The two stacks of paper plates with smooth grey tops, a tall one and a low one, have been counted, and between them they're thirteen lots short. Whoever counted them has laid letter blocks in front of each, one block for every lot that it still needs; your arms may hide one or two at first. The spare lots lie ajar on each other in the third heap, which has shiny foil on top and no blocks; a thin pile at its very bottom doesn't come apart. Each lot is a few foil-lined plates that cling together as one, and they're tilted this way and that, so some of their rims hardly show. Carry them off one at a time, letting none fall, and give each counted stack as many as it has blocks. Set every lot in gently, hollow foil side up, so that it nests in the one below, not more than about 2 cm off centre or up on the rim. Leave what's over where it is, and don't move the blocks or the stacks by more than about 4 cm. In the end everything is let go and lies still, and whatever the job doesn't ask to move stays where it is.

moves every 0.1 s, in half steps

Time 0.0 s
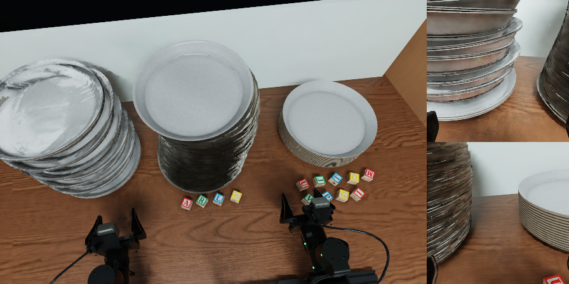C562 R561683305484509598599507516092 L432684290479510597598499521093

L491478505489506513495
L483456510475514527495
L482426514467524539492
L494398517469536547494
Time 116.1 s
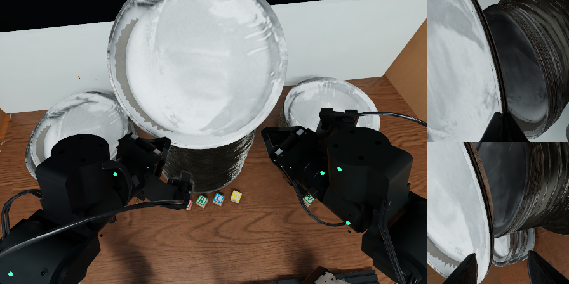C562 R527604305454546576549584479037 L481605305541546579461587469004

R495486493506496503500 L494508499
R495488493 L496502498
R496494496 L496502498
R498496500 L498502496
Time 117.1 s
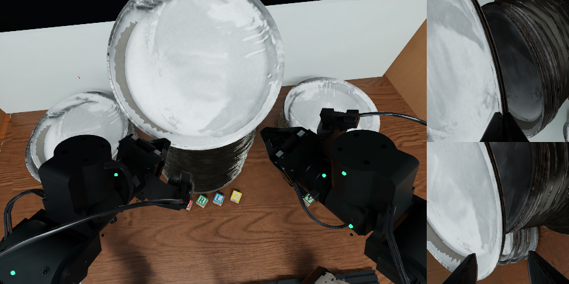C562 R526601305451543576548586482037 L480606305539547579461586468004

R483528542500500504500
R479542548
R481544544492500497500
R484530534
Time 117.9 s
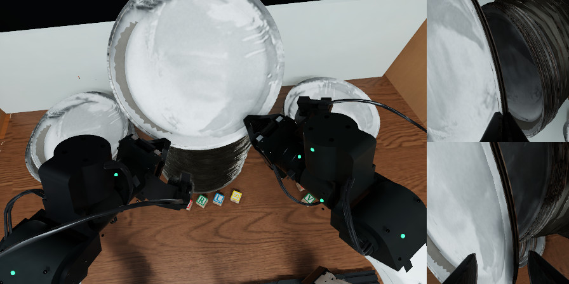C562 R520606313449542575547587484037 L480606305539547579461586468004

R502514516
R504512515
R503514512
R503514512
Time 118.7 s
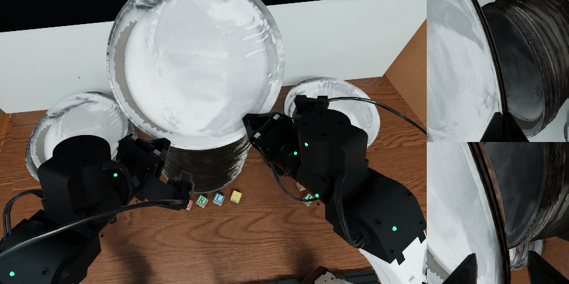C562 R520608315450543575548586482037 L480606305539547579461587468004

hold
R502498500500500500468
R502498500500500500468
R502498500500500500487
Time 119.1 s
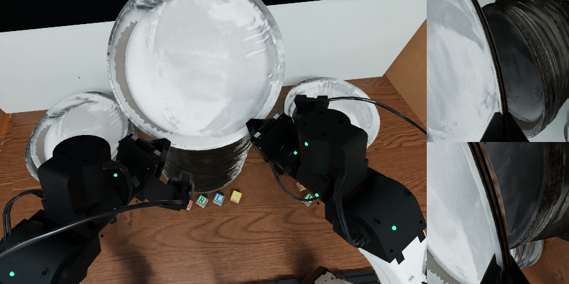C562 R520608315450543575548586482004 L481606305540547579461586468004

hold
hold
hold
R502498498500500500507
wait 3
R502498498500500500490 L502500500500500500528
L502500500500500500528
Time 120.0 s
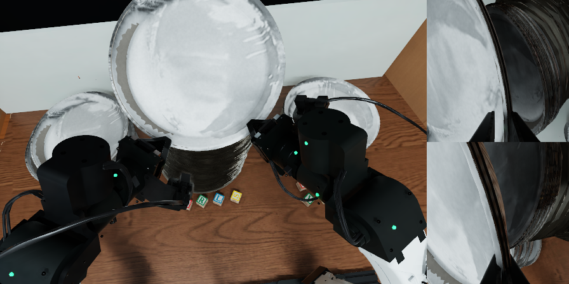C562 R520609315451545575549585481004 L481606305540546579461587469022

R498494500 L500502500500500500518
R498486498 L500506502
R498486496504500504496 L500506502
R498486496 L500508504
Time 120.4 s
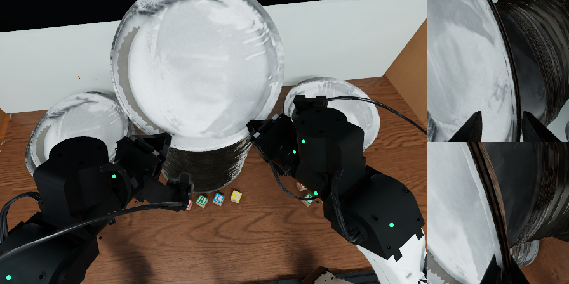C562 R520609315451545575549585481004 L480605305540546579461587469031

R498488496 L493498487
R500490496 L485490470
R500492498 L475476451
R502494498 L470462440
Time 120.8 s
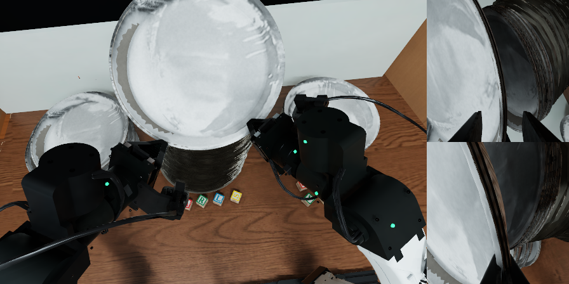C562 R520608315451544575549585481004 L478604300540548578460586468031

R522496500 L450472440498490496500
R540498502 L434490444493482493500
R569498496496506504496 L414536474487472492500
R586502486492508503496 L409570502485466490500
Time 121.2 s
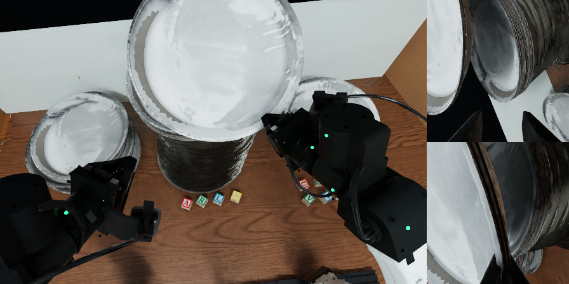C562 R529607317456544578545586478004 L465603292530548582467586461031

R609508480486514502496 L409606522479466490500
R619506481485518504496 L410620530475468487500
R629506484485520506496 L410624532473468487500
R628508486485518508496 L410620530475470487500
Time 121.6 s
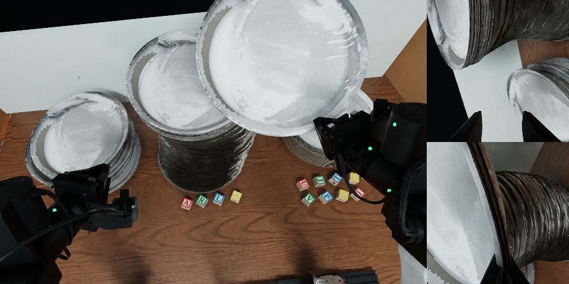C562 R555609315472551581536584460004 L447621296514556582483583447031

R625520494483516508496 L411616526477470487495
R618534509483514510496 L409618526477468487495
R612558527479512510496 L407618524477468487500
R609572532479514512496 L403620523477466485500
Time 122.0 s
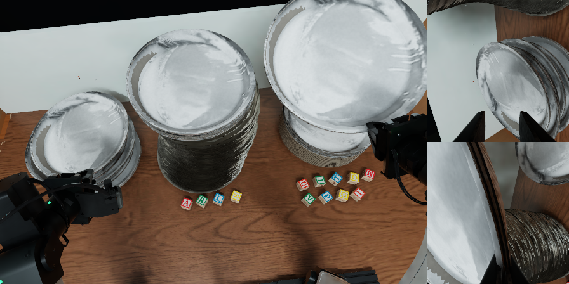C562 R578612315485557581525582448004 L433637300502562578497578438027

R596596539479516512496 L401620523475464485500
R585620546476520513496 L401626525474462483500
R562644553474524515496 L407628526474460485500
R547658550472532515496 L411626524475458485500
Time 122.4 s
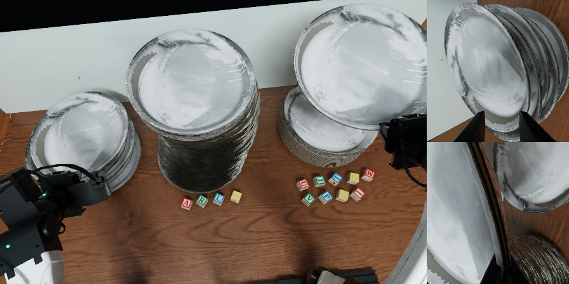C562 R595630325494564577513577437004 L416656306492570571514571431027

R521666545472536515496 L431616524477462487495
R496666540472536513496 L447608524479464488495
R482662538474538513496 L466590518483474492500
R484664538473542511496 L476578513487482492500
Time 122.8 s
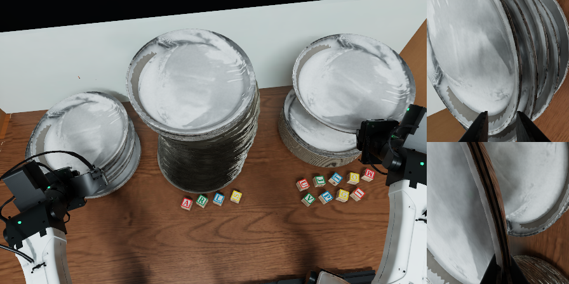C562 R595654335502571571500571429004 L408669311485574565526567430022

R490660535475540511496 L489556505489488495500
R496664534475536509496 L494540499491492495500
R504656519477526507496 L496530496490492497500
R504644504481518506496 L496528496492494497500
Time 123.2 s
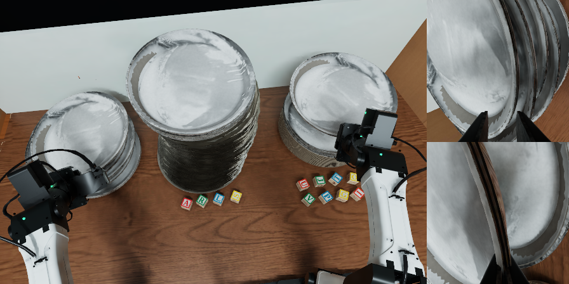C562 R594675342510575565487566426004 L407671312484575564528566430022

R503614492486510502496 L496528496492494497500
R495594487486504502496 L496528496492494497500
R492570485486502502496 L498524496492496497500
R490554485488500503496 L498516498494498497500
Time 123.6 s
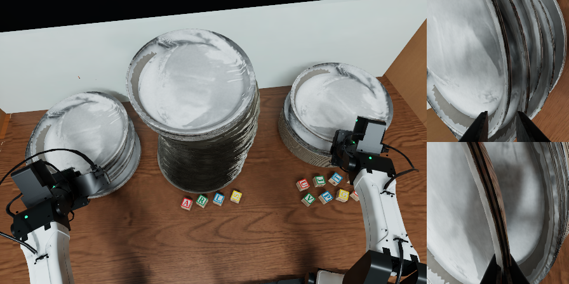C562 R595683342512576564484565426004 L407674312483577562530564429022

R489542487490500503496 L500508498
R489540487490498503496 L500502498
R489538487490498501496
R489540487488498501496
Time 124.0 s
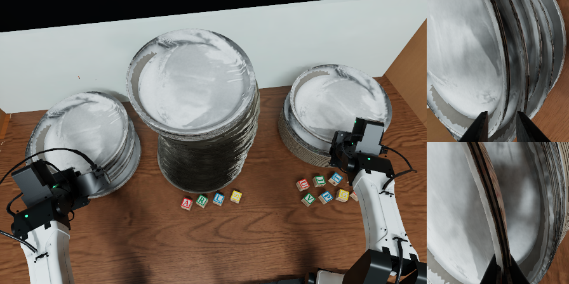C562 R595685342512576564483565426004 L407675312483577561530563428022

R491532489490498501496
R497520494494500501496
R499512494
R500506496
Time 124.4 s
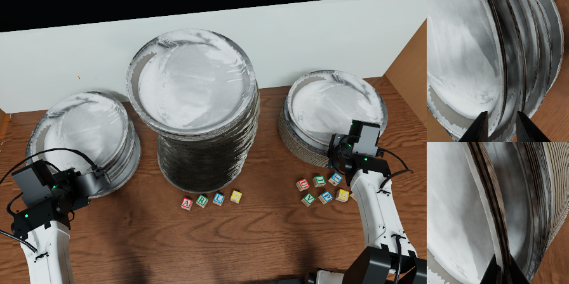C562 R594688341512578561483562423004 L407675312483578561530562428022

R500504498
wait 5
R498508502 L499510512
R496516502 L495522524500502502500
R496518504 L493532527
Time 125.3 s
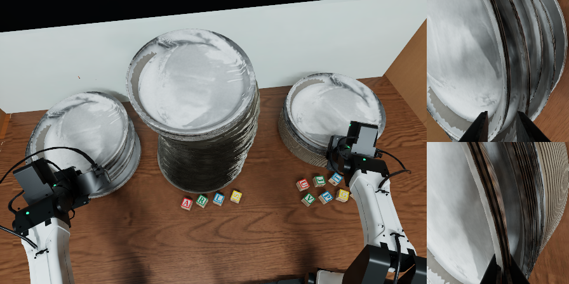C562 R593690340511580560483561422004 L406676314484578561530563428022

R500514504 L495536526
R502504504502500498514 L496536518
R502496504502500498509 L496536516
R500478498502500498506 L497534512
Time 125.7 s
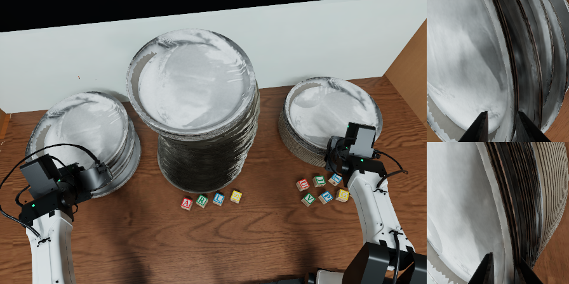C562 R593692340511579560483561422015 L405680317484577561529563428022

R497466492 L497530512
R493444475506500499500 L498528504498498500489
R488422460510498497500 L500526500498498500489
R483418434529498493500 L500520498500498500495
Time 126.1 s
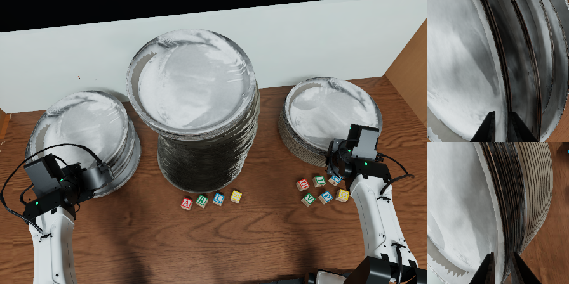C562 R592689336511581558483559421013 L405683319484578561529562427012

R480430413541498491500 L500516500
R477462399539498492500 L500514498
R479480403535500492500 L500512498
R484492424529500495500 L500512498
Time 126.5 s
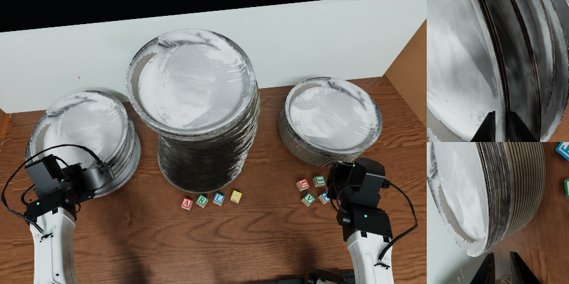C562 R588680319515564576487577438013 L405684319484577561528563428012

R489494440523500496500 L500510498
R495492469514500498500 L500508498
R499494488508500499500 L500504498
R502496498
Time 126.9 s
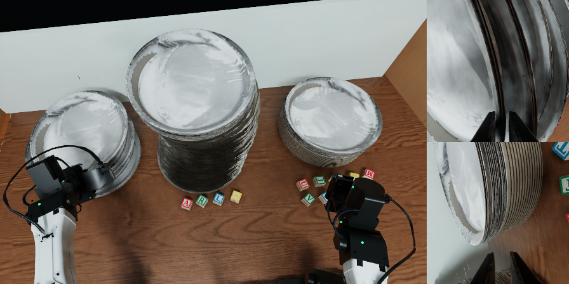C562 R587679313516557580488582444013 L405685319484578561529563428012

hold
hold
R502496500
hold
